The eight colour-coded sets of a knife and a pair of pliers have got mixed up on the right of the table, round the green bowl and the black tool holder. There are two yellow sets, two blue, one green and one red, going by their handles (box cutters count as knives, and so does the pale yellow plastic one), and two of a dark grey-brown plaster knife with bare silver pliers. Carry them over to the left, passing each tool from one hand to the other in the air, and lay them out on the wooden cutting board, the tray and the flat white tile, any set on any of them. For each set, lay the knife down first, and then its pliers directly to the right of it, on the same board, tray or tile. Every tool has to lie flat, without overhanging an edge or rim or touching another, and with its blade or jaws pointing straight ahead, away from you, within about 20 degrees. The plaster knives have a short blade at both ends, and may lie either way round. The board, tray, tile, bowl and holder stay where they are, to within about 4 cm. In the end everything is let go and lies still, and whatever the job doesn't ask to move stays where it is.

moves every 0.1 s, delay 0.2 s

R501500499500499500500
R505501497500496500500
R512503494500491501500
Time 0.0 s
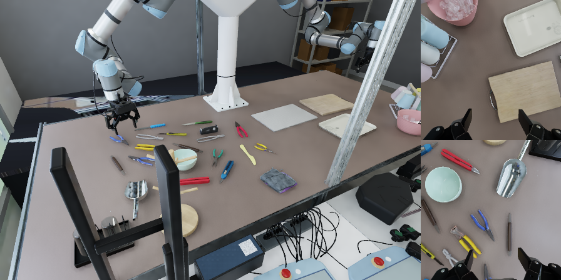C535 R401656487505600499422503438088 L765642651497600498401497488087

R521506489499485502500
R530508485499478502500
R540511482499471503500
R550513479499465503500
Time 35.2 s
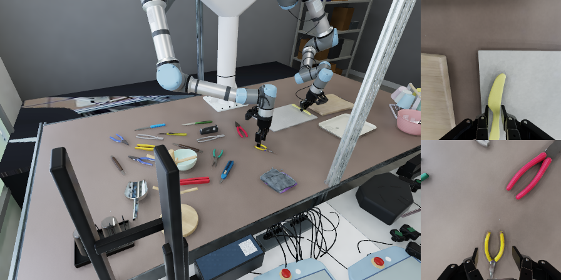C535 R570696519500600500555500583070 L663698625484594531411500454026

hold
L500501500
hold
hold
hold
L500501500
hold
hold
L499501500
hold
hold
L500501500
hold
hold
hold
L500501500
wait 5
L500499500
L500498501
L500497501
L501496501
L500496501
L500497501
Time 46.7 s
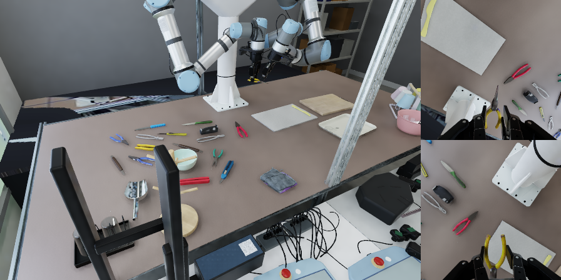C535 R566631596500600501549500587046 L577627588470594517451500413036

R503490499
R502494500
R501497500
R501498500
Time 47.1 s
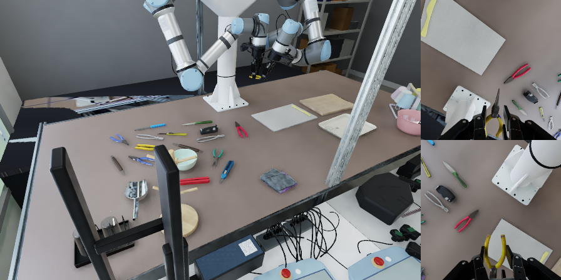C535 R567626595500600501549500587046 L577627588470594517451500413036

hold
hold
hold
L501499500500500500463
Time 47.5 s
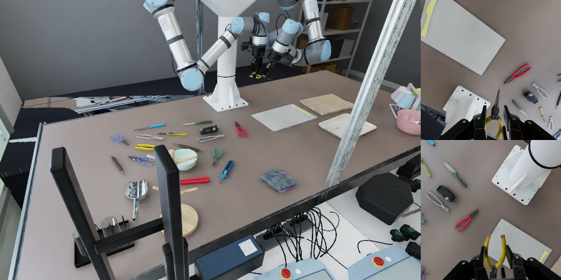C535 R567625595500600501549500587046 L577627588470594517451500413036

L501499500500500500463
L501499500500500500463
hold
L500499500499500500475
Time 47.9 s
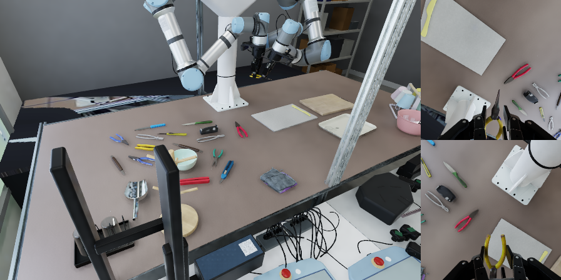C535 R568625595500600501549500587046 L577627588470594517451500413031

L500499500499500500484
L500499500499500500485
R499501500500499500517 L500499500500500500485
R499501500500499501517
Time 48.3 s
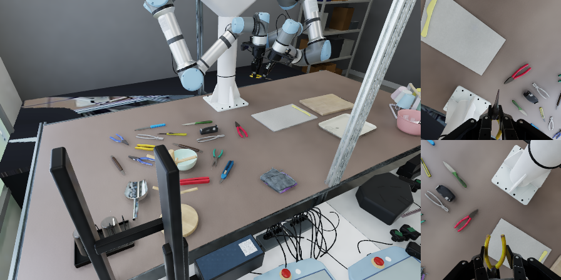C535 R568625595500600501549499587046 L577627588470594517451500413015

R499501500500499501517
R499501500500500501517
R499497500500500500512
R500492500
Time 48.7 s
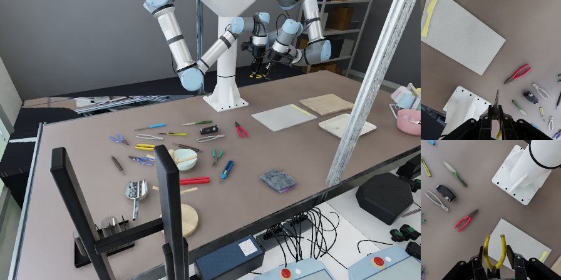C535 R568626595500600501548500588056 L577627588470594517451500413015

R500482500
R500472501
R501466500500500500491
R500464501500500500491
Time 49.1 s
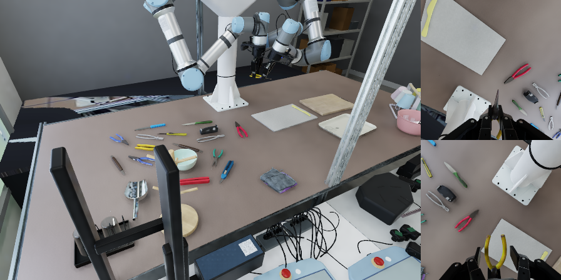C535 R567624595500600500548500588062 L577626588470594517451500413015

R500471501500500500491
R500480501
R500487501
R500493501
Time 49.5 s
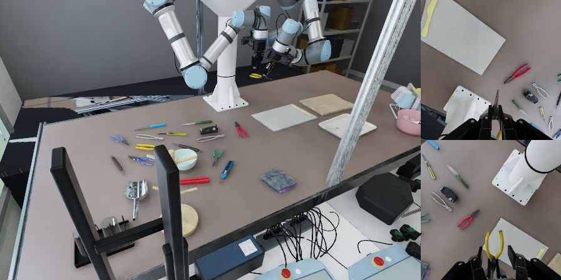C535 R567617595499600500548500588053 L577626588470594517451500413015

R501495500
R501497500
R501497500
R500498501
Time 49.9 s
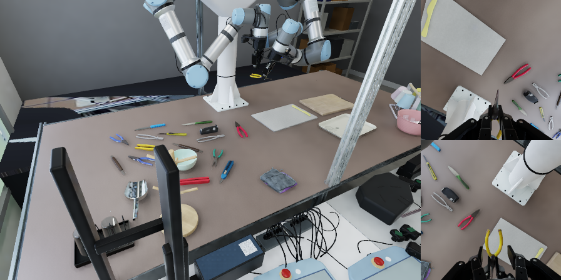C535 R567615595500600500548500587053 L577626588470594517451500413015

R500498501
R500498501 L504506500499501500490
R500498501 L516520501499504499490
R500498501 L534541503499509499490
R500498501 L556564507499514498490
L579586513499520498490
L600604522499524498490
L583584520499520499490
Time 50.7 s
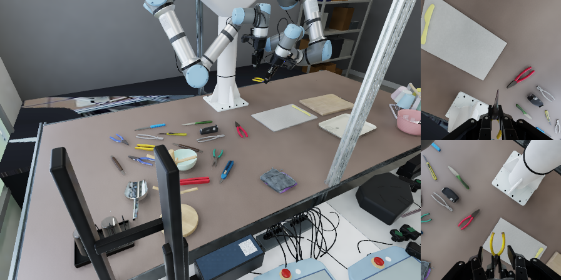C535 R567615595500600500548500588053 L584635589472594518445500416015

L595591529500522499490
L604593540500524500490
L584574534500519500490
L594577544501521500490
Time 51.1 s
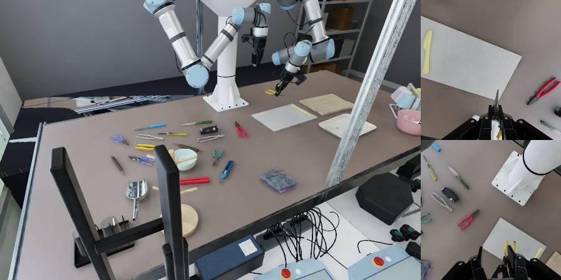C535 R567615595500600500548500588053 L606657593477595522431500428015

L597575551501521501490
L577558542501517501490
L578556546501517501490
L570548544502515501490
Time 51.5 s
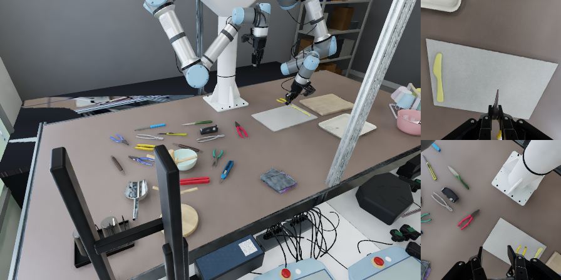C535 R567615595500600500548500588053 L628676603481595526419500441015

L558538538501512501490
L541526528501509501490
L526516518501505500490
L514508510
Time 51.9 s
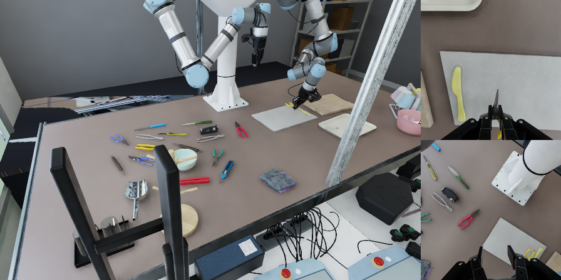C535 R567615595500600500548500588053 L645688613484594530413500452015

L507504505
L503502502
L502501501
hold
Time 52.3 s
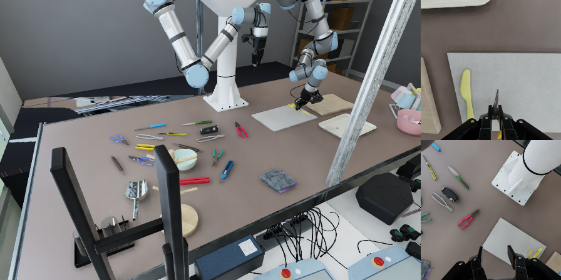C535 R567615595500600500548500588053 L650691616485594531411500454015

hold
R501502498
R503506493500504500500
R506512485500509500500
R509520475500515501500
R512528464500522501500
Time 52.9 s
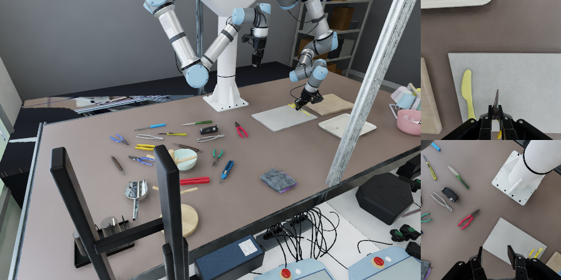C535 R568615594500600500549500587053 L650691616485594531411501454015

R514537451499528501500
R514546438499534501500
R512555425498540501500
R508562411498545501500
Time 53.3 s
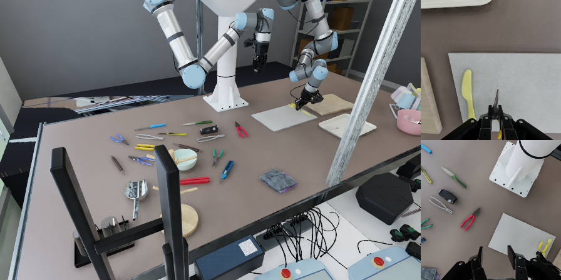C535 R570621587499600500563501578053 L650691616485594531411501454015

R502568398498550501500
R494573386498554501500
R492557410499542501500
R484559402499544500500
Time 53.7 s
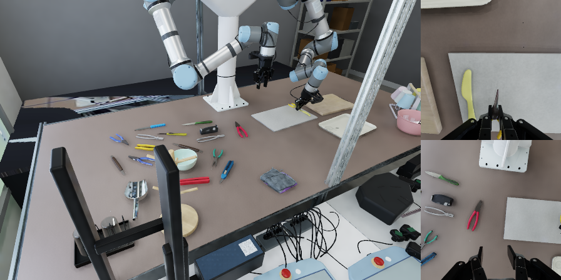C535 R573636566498600499586502551053 L650691616485594531411501454015

R474561394499547500500
R477548414499537500500
R466554401499543500500
R453557391498547500500
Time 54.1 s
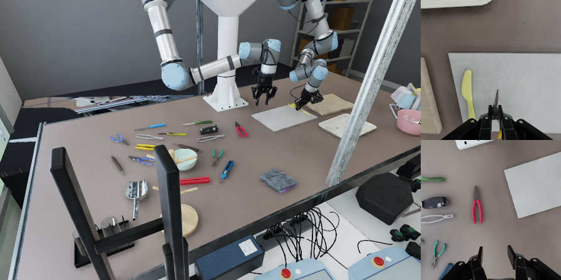C535 R569651542497600499599503515053 L650691616485594531411501454015

R460546412499538500500
R446550401499543499500
R433552394499547499500
R444541415499538499500
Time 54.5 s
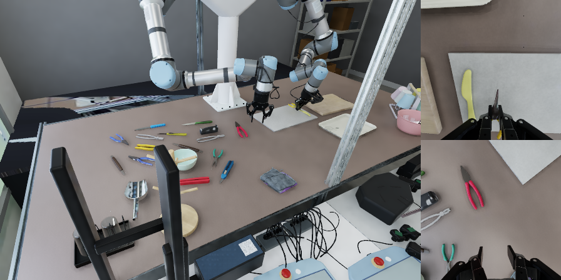C535 R560663519496600499598503479053 L650691616485594531411501454015

R430544407499542499500
R419544405499545499500
R433535425499536499500
R421536421499539498500
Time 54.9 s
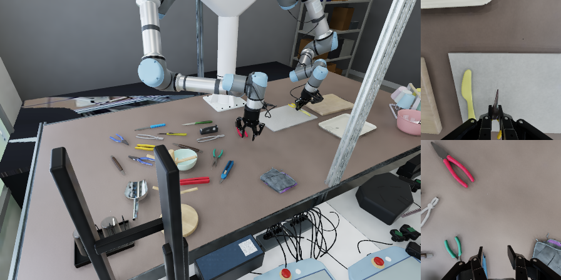C535 R545674496496600499585502447053 L650691616485594531411501454015

R413535422500540498500
R402536420500543498500
R421527438500534498500
R418526443500534498500
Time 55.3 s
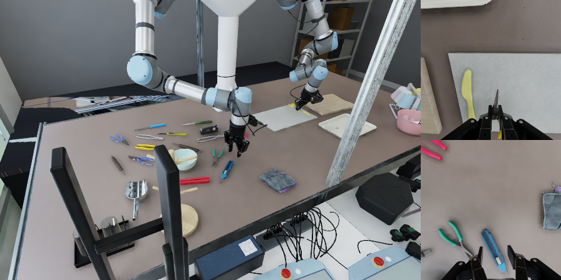C535 R526684477497600499563501422053 L650691616485594531411501454015

R419523449500532498500
R419522453500531498500
R423519458500529498500
R434516466501525499500
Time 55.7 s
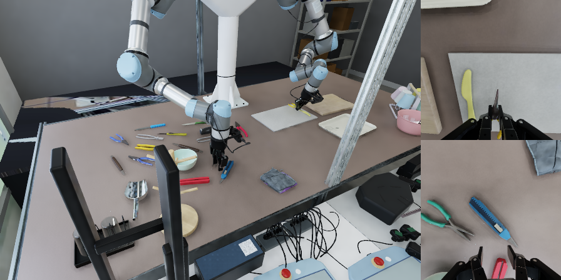C535 R506690462499600499537500407053 L650691616485594531411501454015

R451511476501518499500
R468507485501512499500
R482504492500507499500
R491502496500503500500
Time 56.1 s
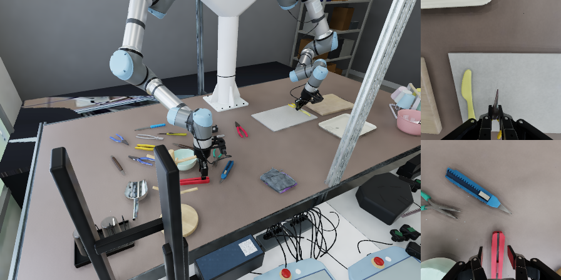C535 R489694453500600500517500401053 L650691616485594531411501454015

R496501499
hold
hold
hold
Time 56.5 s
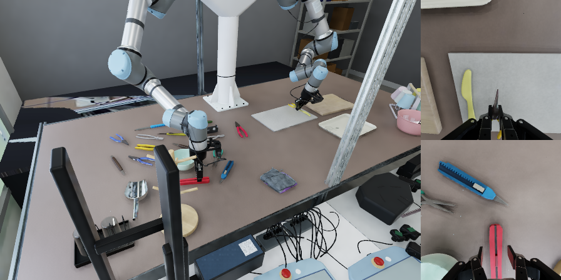C535 R486695452500600500513500401053 L650691616485594531411501454015

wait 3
R500503499 L500506500500501500490
R500508498 L499512500
R499512498 L499518500500502500490
R500512498 L500519500
R501513499 L500517500
R501512500 L500515500
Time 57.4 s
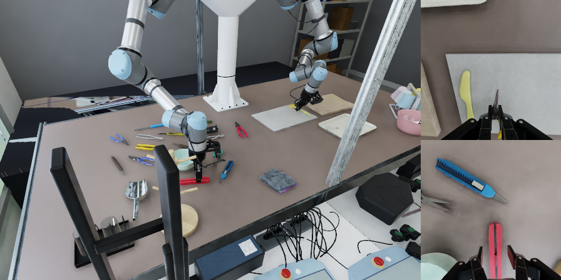C535 R485697451499600500513500401053 L650693616485594531411500455015

R502511500 L500512500
R502509500 L501510500
R502507501500501499460 L501508500500501500514
R502504501500501499460 L501505500500501500510
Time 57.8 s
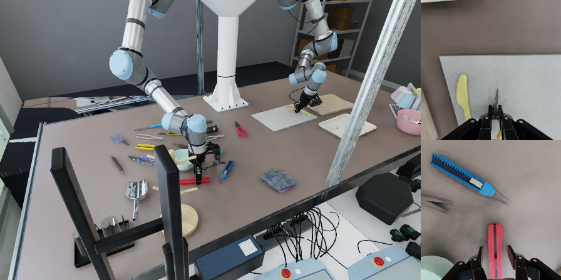C535 R485699451499600500513500401053 L650696616485594531410500456015

R502503501500501500460 L501504501500501500510
R502502501 L500503501500500500510
R502502501500500500464 L500502501500500500508
R502501501500500500474
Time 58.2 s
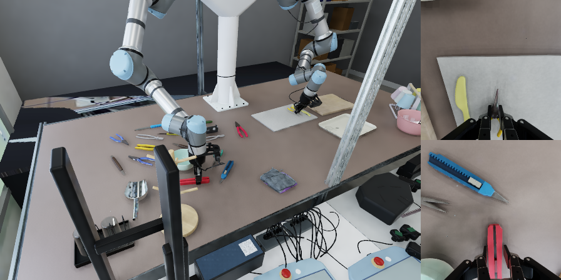C535 R485700451500600500512500401032 L650697616485594531410500457022

R501498501500500500474 L501499501
R501496501500500500474 L501496501
R501485501 L501485501
R501474501 L501474501
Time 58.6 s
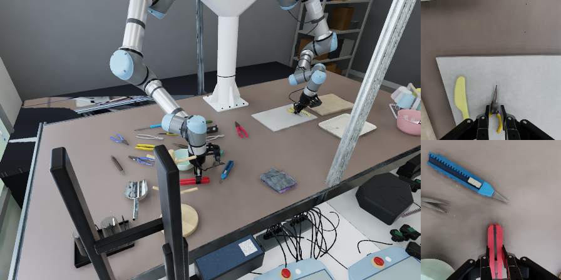C535 R485700451500600500512500401026 L650697616485594531410500457025

R503460505 L496460498500500500526
R505449510 L491449496500500500526
R505457510 L492458497500500500526
R503469508 L493469497500500500526
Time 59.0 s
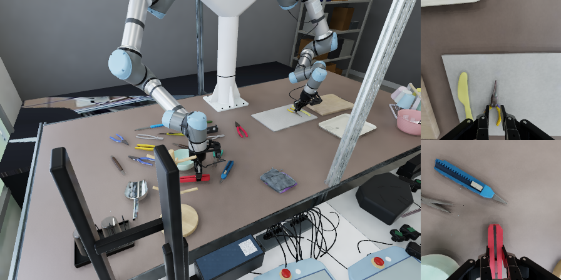C535 R485695452500600500512500401026 L649692616485594531410500457025

R502482505 L496481498500500500514
R501491503 L498490499
R500496502 L500495499
R500498501 L500498500
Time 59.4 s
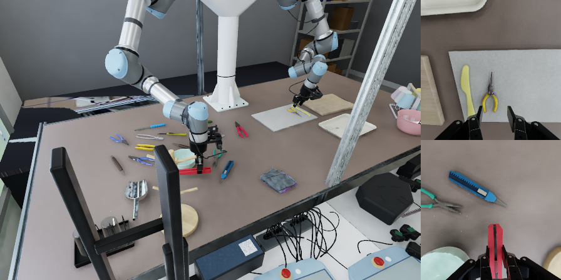C535 R486687454500600500512500401026 L647684615485594531410500457051

hold
hold
hold
R503499501500499500490
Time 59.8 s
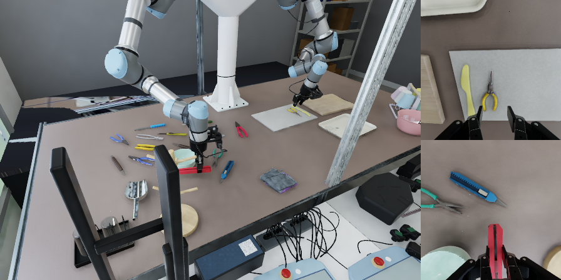C535 R486686454500600500512500401026 L647683615485594531410500457051

R510500506500495500490
R521500515500490501490
R536500526500483501490
R552500539500475502490
R565500552500468503490
R576499565500462503490
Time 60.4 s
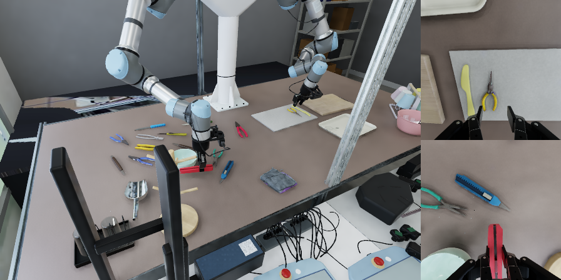C535 R490686457499600500519500402026 L647683615485594531410500457051

R585497579500456503490
R591495592500450503490
R571495575500460503490
R572493585501457503490
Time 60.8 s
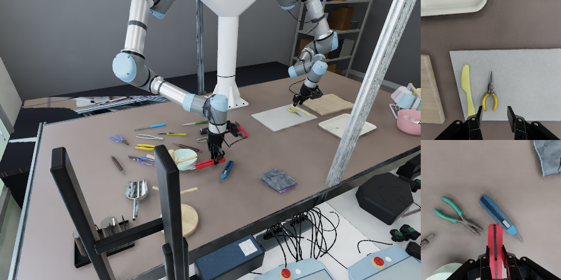C535 R507685470497600499547501412026 L647683615485594531410500457051

R573490596501453503490
R578486613502447502490
R562488593501457502490
R562484603502453501490
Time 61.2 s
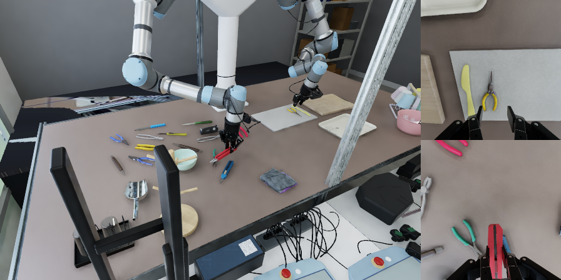C535 R525684491495600498576503435026 L647683615485594531410500457051

R559480612502450501490
R546483591502460501490
R546478603502455501490
R543474612502451500490
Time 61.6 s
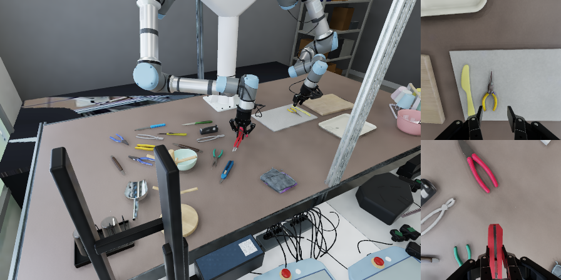C535 R541680515494600498595505469026 L647683615485594531410500457051

R541468625502446500490
R531473601502456500490
R526469604502455500490
R521466604503454499490
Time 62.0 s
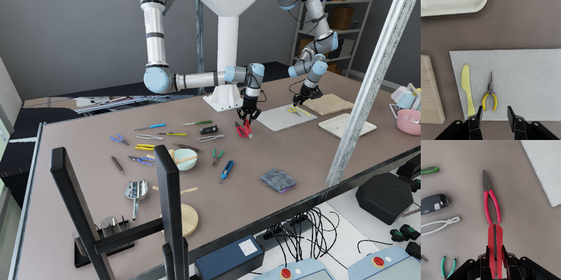C535 R552674541495600497600505508026 L647683615485594531410500457051

R517462609503451499490
R513459610503450498490
R508459605503451498490
R504460596503455498490
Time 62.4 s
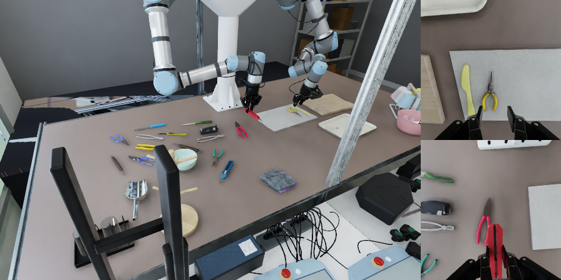C535 R557666565496600498589504545026 L647683615485594531410500457051

R500463583502460498490
R498468570502466498490
R497474555501473498490
R498481540501481498490
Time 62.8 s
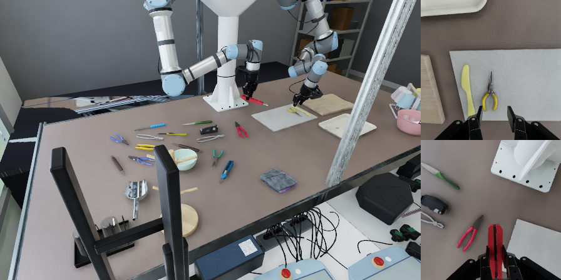C535 R559657588498600499566502575026 L647683615485594531410500457051

R499487526501488499490
R500492515501493499490
R500496509500496500490
R500498505
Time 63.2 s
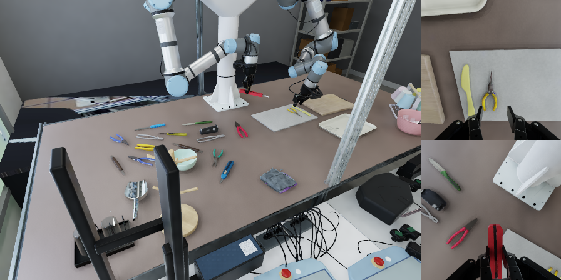C535 R558652599500600500551500586026 L647683615485594531410500457051

R501499503
R501499502
R501499502
R501499502
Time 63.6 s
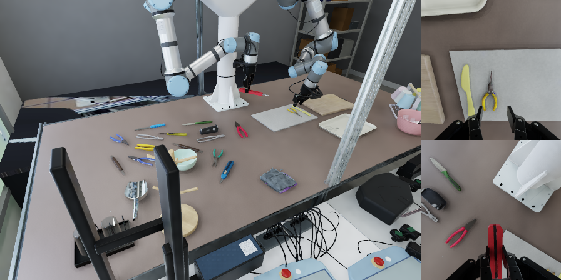C535 R558651600500600500549500587026 L647683615485594531410500457051

R501500502
R501500502 L495497496500499500500
L482489487499496499500
L461476475499491499500
L437459462498485499500
L413442451498479499500
L393425446498474499500
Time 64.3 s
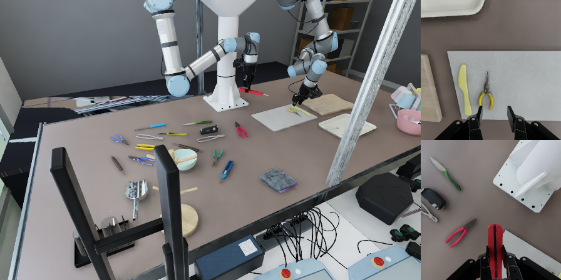C535 R558651600500600500549500587026 L643681612485594530411500454051

L413438457499479500500
L405428459500477500500
L400419463500476501500
L420434472500480501500
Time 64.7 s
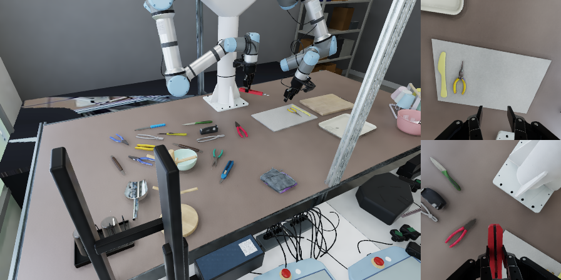C535 R558651600500600500549500587026 L622666600480595525421500438051

L414425475500479501500
L415422480501478501500
L415419484502478501500
L423424488502479502500
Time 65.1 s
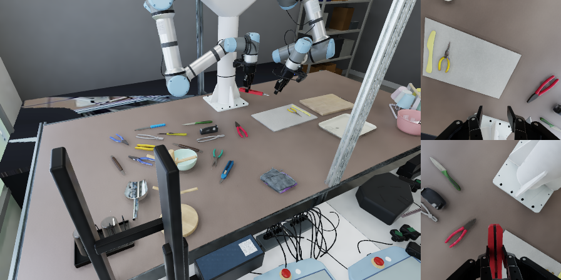C535 R559651600500600500549500587026 L601649593476595521434500425051

L440439493502484502500
L460459496501489501500
L476475499501494501500
L487487500500497501500
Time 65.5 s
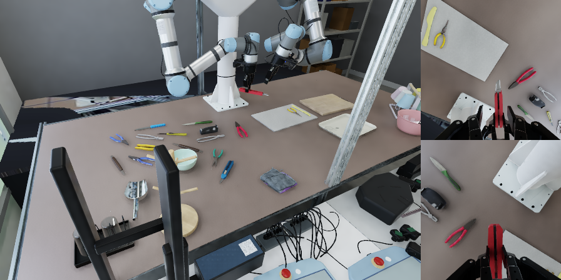C535 R559651600500600500549500587026 L583631589472594518447500415051

L493494501
L496497501
L497498501
L498499501
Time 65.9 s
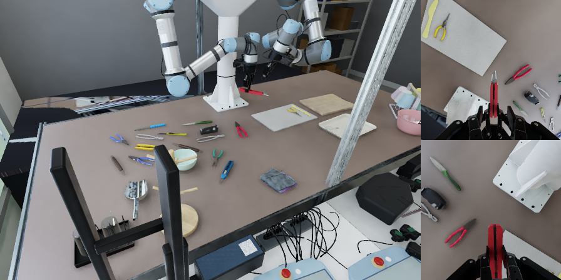C535 R559651600500600500549500587026 L579627589470594517451500413051

hold
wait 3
R507479496
R515458492
R522438488
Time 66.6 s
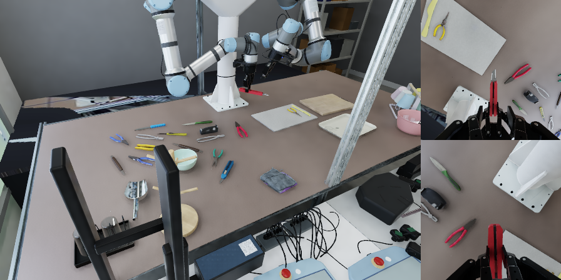C535 R558651600500600500549500587026 L578626589470594517451500413051

R527424485
R524430487
R520439489
R514456492
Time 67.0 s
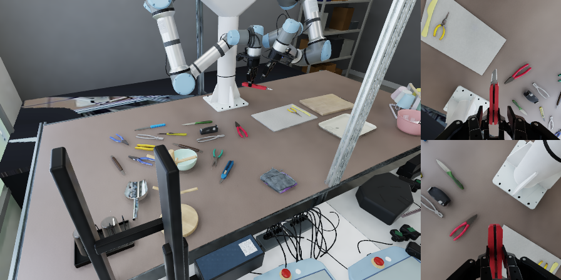C535 R563639598499600500549501587026 L578626589470594517451500413051

R510470494
R506481496
R503489498
R502494499
